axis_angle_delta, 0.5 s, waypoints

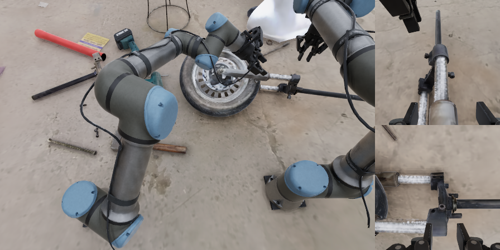R 499 -524 241, -20 10 -97, -22 -97 -5, 33. L 481 -351 223, -18 -75 -64, -97 23 1, 70. Camera -162 19 952, 47 -2 -88, -8 -100 -2

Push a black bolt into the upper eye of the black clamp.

done
